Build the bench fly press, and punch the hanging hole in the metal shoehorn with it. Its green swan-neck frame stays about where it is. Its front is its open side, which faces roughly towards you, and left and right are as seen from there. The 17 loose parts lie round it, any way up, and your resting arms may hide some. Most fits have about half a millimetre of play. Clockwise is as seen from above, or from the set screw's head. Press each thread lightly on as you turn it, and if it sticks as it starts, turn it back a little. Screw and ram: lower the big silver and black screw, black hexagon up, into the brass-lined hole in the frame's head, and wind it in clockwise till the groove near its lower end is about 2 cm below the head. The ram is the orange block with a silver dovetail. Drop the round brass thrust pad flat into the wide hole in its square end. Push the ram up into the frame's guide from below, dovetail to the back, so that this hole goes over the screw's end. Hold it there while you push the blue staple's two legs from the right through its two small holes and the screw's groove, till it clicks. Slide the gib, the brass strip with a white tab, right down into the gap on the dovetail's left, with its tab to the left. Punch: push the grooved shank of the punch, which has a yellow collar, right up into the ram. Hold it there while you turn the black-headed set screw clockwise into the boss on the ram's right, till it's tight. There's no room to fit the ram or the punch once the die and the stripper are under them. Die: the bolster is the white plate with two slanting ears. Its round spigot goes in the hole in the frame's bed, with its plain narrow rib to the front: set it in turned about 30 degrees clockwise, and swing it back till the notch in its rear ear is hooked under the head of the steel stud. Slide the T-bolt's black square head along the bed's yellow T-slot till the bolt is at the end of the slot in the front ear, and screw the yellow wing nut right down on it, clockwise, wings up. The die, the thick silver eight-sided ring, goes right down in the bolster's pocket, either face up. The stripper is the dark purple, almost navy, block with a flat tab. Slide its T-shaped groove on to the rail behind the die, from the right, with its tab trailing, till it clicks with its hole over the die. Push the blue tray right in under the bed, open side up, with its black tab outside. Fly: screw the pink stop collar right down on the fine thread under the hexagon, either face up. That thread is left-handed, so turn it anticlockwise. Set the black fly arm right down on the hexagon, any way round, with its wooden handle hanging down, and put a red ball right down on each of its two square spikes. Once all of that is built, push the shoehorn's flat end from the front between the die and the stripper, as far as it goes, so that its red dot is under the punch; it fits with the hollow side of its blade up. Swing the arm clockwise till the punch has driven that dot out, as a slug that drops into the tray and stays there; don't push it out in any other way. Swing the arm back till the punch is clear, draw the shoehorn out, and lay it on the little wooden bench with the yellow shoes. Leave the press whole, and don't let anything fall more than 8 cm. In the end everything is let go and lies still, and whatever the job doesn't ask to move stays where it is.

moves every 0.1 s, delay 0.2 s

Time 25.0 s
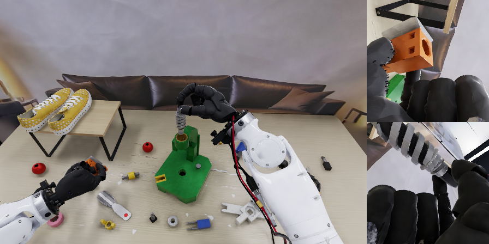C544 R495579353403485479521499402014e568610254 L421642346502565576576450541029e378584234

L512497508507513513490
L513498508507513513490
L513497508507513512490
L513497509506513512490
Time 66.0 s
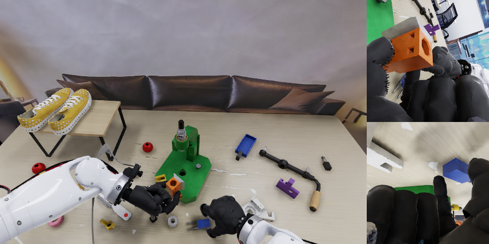C544 R517666312451587493513500401036e597597224 L488644329560549564573500432029e394589266

R498502499
R498501499500499500463
R498501499500499500463
R499501499500499500483
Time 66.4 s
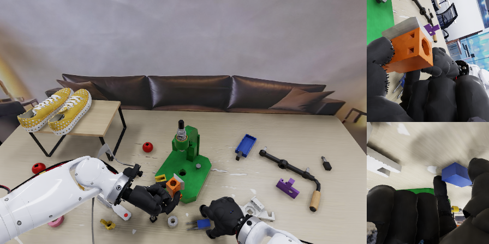C544 R517668312451587493513500401029e596598224 L488644329560549564573500432029e394589266

R499501499500499500483
R499501500500500500483
hold
hold
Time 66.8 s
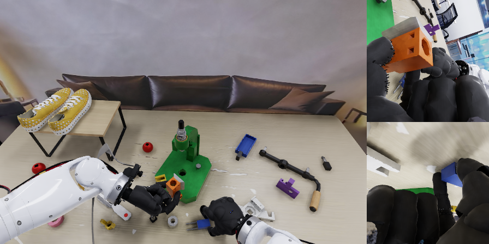C544 R516668312451587493513500401021e597597225 L488644329560549564573500432029e394589266

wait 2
R500487499 L501502512499492499490
R500474500 L502504525497485498490
R500465508500504501490 L502504528497484498490
R501465515500508501490 L502503526498486498490
R501471514501507500490 L502502520499489498490
R502473516501509500490 L504501517499494499490
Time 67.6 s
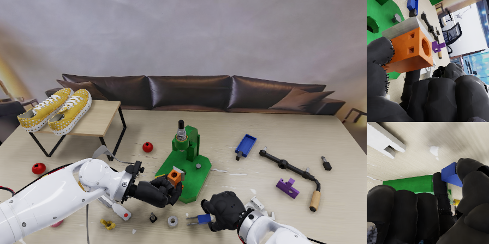C544 R517660313451587494511499401021e599596224 L489645336549550571583497445029e395591266

R502472521500512500490 L505500516
R500472521501511501490 L505497516
R500471522502511501490 L505497515
R502471523501513501490 L505497515
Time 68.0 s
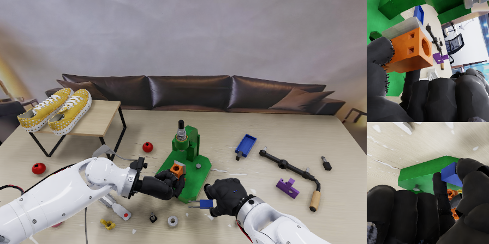C544 R518650319451587500496498400021e598596225 L491647343543551575588495453029e399593267

R500472522501511501490 L505497514
R500472522501511501490 L505497515
R501472522501512500490 L506497514
R500473520501511501490 L505497513
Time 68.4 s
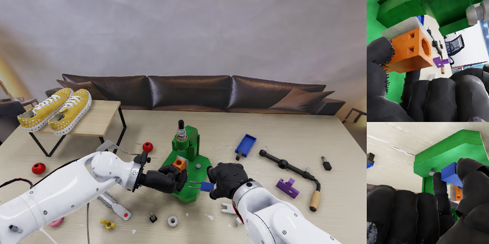C544 R519640328452587509479499402021e594600228 L493646348543551575588495453029e403593271

R498483512501506501490 L503498508
R498486509501504500490 L501498504
R499487509500505500490 L500498502
R499486510501505501490
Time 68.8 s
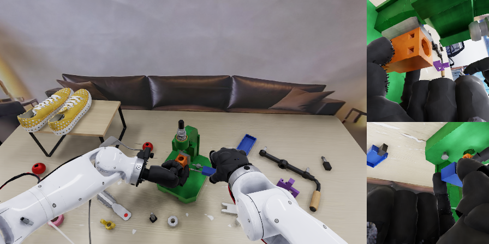C544 R520631335454587517464499407021e589604234 L495646352543551575588495453029e406593274

R499488508501504501490
R499491506500503500490
R499492505500503500490
R499492505
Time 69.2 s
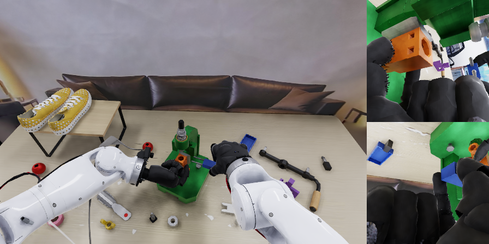C544 R520627339455587520458499409021e587605237 L495646353543551575588495453029e406593274

R499493505501502500490
R500493505501503500490
R499496503
R499498502
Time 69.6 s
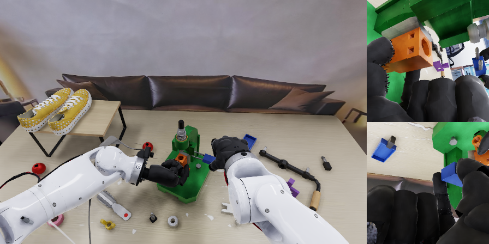C544 R521624341456587523454500411021e586605240 L495646353543550575588495453029e406593274

hold
hold
hold
L500498499500499500490
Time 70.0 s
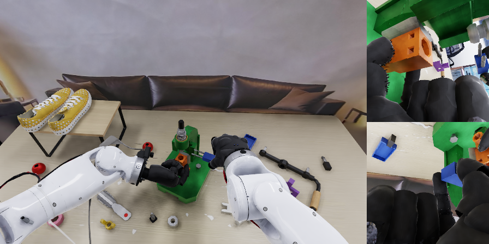C544 R520623342456587523453500412021e585606241 L495645353543550575588495453029e406593274

L501495499
L500494499
L499493500
L499493500
L499492500
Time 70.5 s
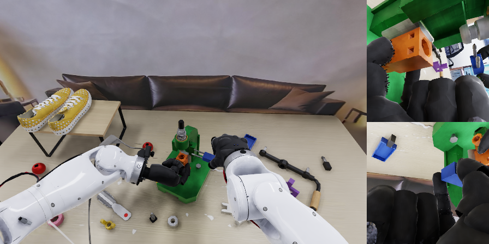C544 R520623342456587523453500412021e585606241 L495644353542550575589495454029e405593274

L499492500
L500492500
L500492500
L500492500
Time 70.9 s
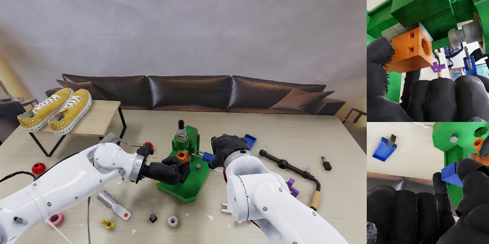C544 R520623342456587523453500412021e585606241 L495641353542551575589495454029e404592273

L500492500
L500492500
L500492500
L500492500
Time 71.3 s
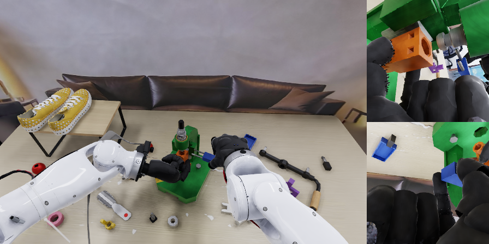C544 R520623342456587523453500412021e585606241 L496638353542550575589495454029e403591273

L500493500
L500494500
L500495500
L500495500
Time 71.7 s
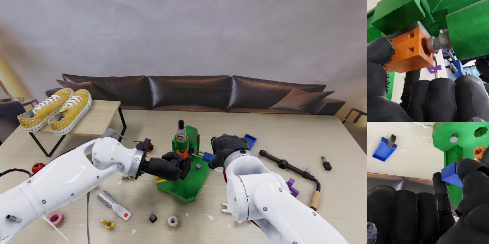C544 R520623342456587523453500412021e585606241 L496635353542551575589495454029e402591274

L500495500
L500495500
L500493500
L500492500
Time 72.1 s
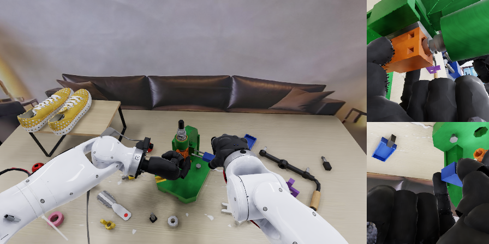C544 R520623342456587523453500412021e585606241 L496634353542551575589495454029e402590274

L500491500
L500491500
L500492500
L500493500
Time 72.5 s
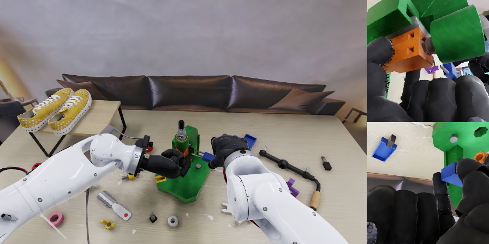C544 R520623342456587523453500412021e585606241 L496632353542551575589495454029e401590274

L500493500
L500494500
L500496500
L500497500
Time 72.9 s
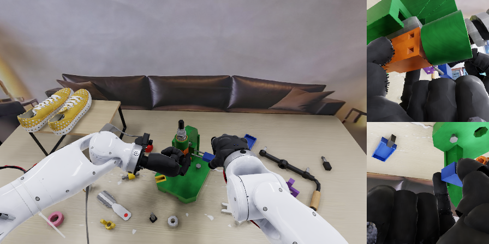C544 R520623342456587523453500412021e585606241 L496630353542551575589495454029e400589274

L500498500
L500498500
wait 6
R496500501
R493499503499501500490
R491499503
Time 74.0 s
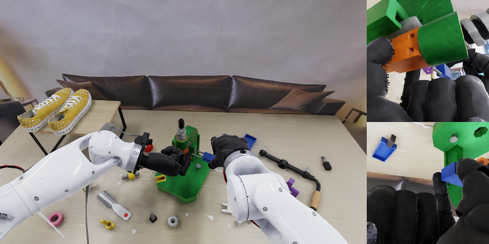C544 R520623342456587523453500412021e584606241 L496629353542550575589495454029e400589274

R491498504499501501490
R492499504
R493499504e487506502
R495500503e488506499
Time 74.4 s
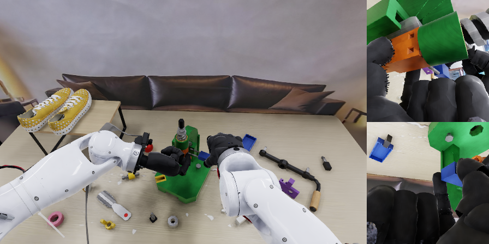C544 R517623343456587522452498412021e582607244 L496629353542550575589495454029e400589274

R496501502
R498500502
R498499502
R497500502
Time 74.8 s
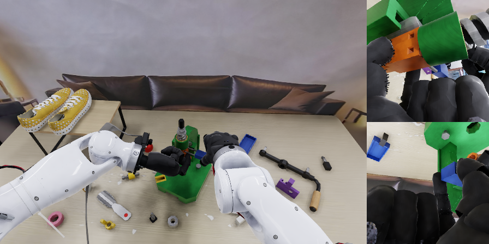C544 R515623344456587522452498412021e578609244 L496629353542550575589495454029e400589274

R497500502
R497500502
R497500501
R494500502e490504500
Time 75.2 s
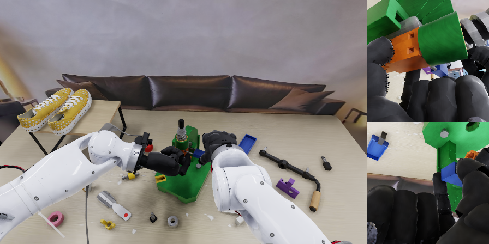C544 R514623345456587522452498412021e577609245 L496629353542550575589495454029e400589274

R492500504e488504502
R491501504
R492500504
R495500502
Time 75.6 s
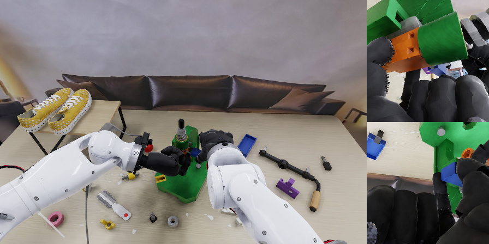C544 R511623346456587522452498412021e574610246 L496629353542550575589495454029e400589274

R495500502
R494500503
R494500503
R495500502
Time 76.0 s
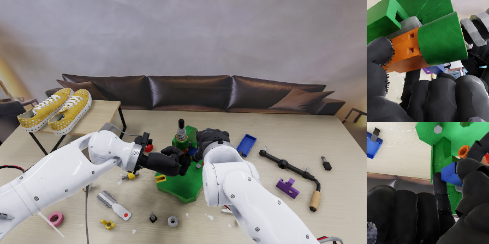C544 R509623347456587522452498412021e572610248 L496629353542550575589495454029e400589274

R496500502
R496500502
R496500501
R498500501e494502498
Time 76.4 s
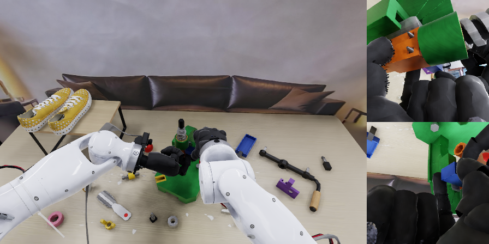C544 R507623348456587522452498412021e570610249 L496629353542550575589495454029e400589274

Re495502498
hold
hold
hold
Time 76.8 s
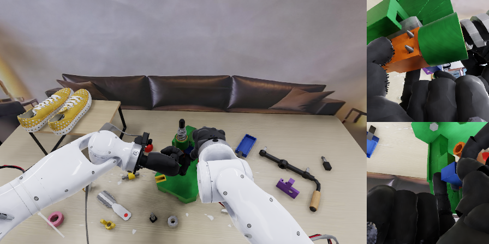C544 R507623348456587522452498412021e569611249 L495629353542550576589495454029e400589274

R499500500500500501516 L500500499500499500519
R499500500500500501516 L500500499500499500519
R499500500500500500513 L500500499500500500516
L498504500
L498504500
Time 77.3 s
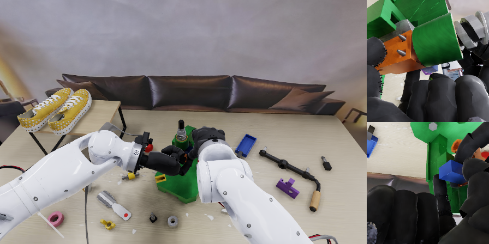C544 R506623348456587523452498412030e569611249 L496628353542550576589495454040e400589273

L498505500
L498505500
R508493496 L493499491
R515485492 L488493482
R527486493501503501500 L483493481497496498500
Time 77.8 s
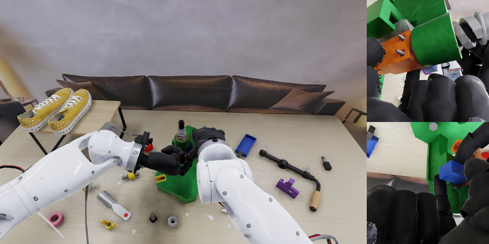C544 R507622348456587522452498412031e569611249 L496627352542550576589495454041e399588273

R534492495501506501500 L480496485495493495500
R529497497501506500500 L482505488495494496500
R527502500501507500500 L485509493495494496500
R532508503501508501500 L485511497494492495500
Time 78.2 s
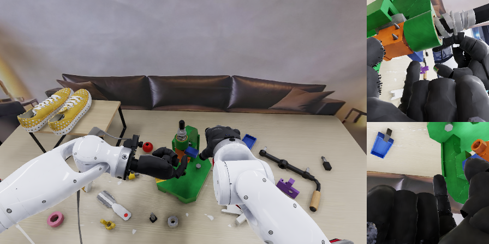C544 R517618346457587525448499415031e575610245 L490623346541550576591488459042e392587266

R537511504501510501500 L483513498493491494500
R525508502501507500500e498503485 L488511497495494497500
R524508501501506500500e495504485 L488511497496494497500
R530510502501509501500 L486510498495492495500
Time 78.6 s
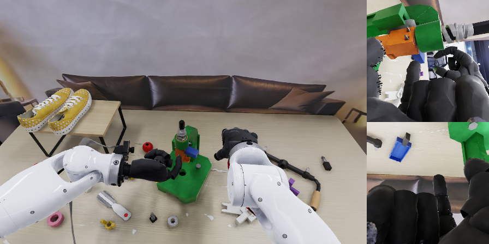C544 R528621347460586531439500421031e578609240 L486624345538551577592477469042e389588261

R537513503500510501500 L484514498493491494500
R523508502500506500500 L489512497495494497500
R525508502501507500500e494503489 L488512497495494497500
R531509503502509500500e491504486 L486510498494493495500
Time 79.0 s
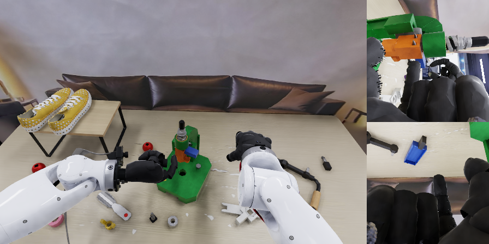C544 R539624348462585536431500428031e577610234 L482625345535552578592467480042e388589257

R537513502501511501500 L484513497493492494500
R524508502500507501500 L489511497495494497500
R524508502500506500500 L489512497495494497500
R531509503501508500500 L487510498494493495500
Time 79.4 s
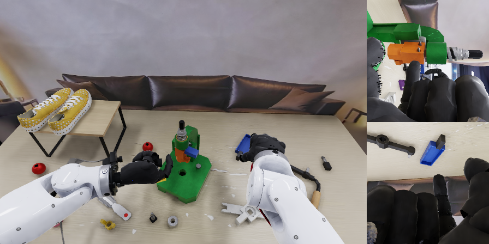C544 R549627349466584542424501435031e575611231 L478626345533554578590459490042e387589253

R538512503501511501500e487504492 L484513497493492494500
R524508501500507501500e485505493 L489511497496494497500
R523508501500507501500 L489512496495494497500
R531509503501509500500 L487511497494493495500
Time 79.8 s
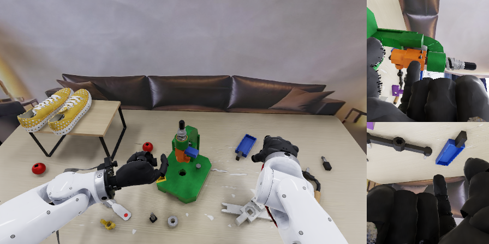C544 R560631350470584546417502444031e573612229 L474627345531556577587450501042e386590250

R537512503501510500500 L485513496493492494500
R524508501501506500500 L490511496495495497500
R524507501501507501500e488503499 L490511496495495497500
R531509503501509501500e486504502 L487510498494492495500
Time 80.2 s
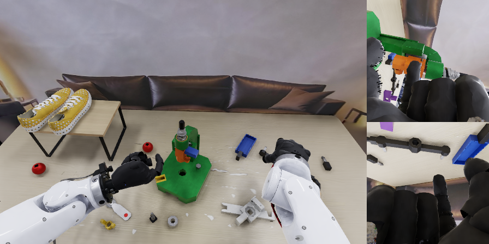C544 R571634351475583550412502453031e570613228 L470628345528558577581443513042e385591247

R537512503501511501500 L485512496493491494500
R524506502501507500500 L490511495495495497500
R524507502501506500505 L490511496495495497500
R531508504502508501505 L487510497494493494500
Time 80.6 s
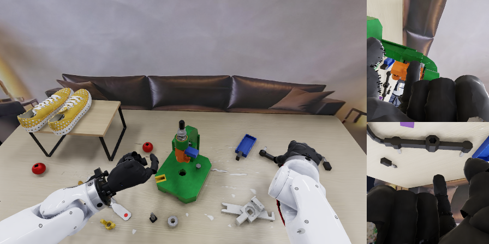C544 R582638352480582554407502463031e566614229 L466629345526560576574437524042e385591243

R538511503501511501500e490502510 L486512496494492494500
R524506502501507500500e489502508 L491511496495495497500
R523506502501507500500 L492510496495495496500
R531508503502509501500 L489510497494493494500
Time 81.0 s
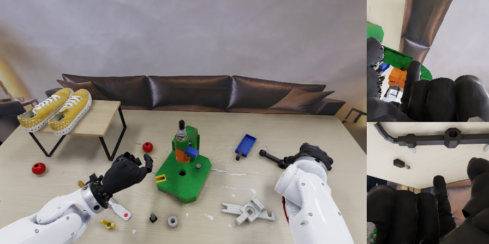C544 R593641353486581557404502473035e564614232 L461631345524562575566433534042e385592240

R538510503502510501500 L488512495493492494500
R525506502501507500500 L493510495495495497500
R524507502501507500500 L493509496495496496496
R530509503501508501500 L489509497494493494500
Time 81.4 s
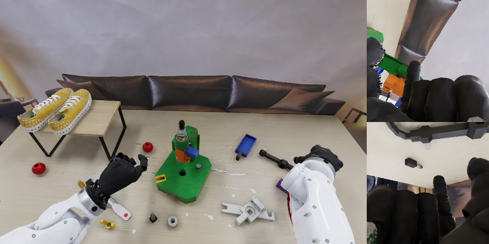C544 R604645355491580559401502484035e563615236 L457632345523565573556430545042e385592238

R537511502501510501500 L487510496494492493500
R525505502501507500500e493499515 L493510495495496496500
R524506502501507501500e493498517 L493510495495495497500
R530509503502509502500 L489509496494493494500
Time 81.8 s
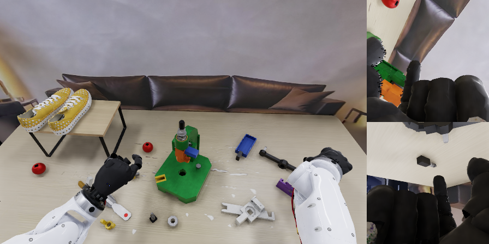C544 R616648356498579561400502495035e562614242 L453634345522567571544428554041e385593235

R537510503502511501500 L488510496493492493500
R524506502501507500500 L493509496496496496500
R524506502501507500500 L494509496496496496500
R532508503501509501500 L489511496494493494500
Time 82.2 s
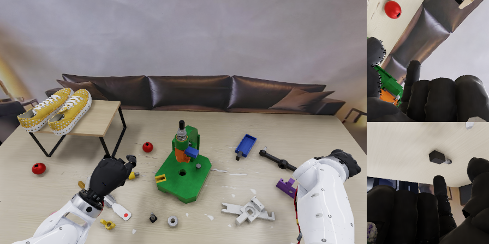C544 R627652357504578562400501506035e561612250 L449635345521569569532429562041e386593233

R538510502501510501500 L488511496493492493500
R525505501501507500500 L493509496495495496500
R509502500 L490509496494494495500
R503500500 L484511496492490491500
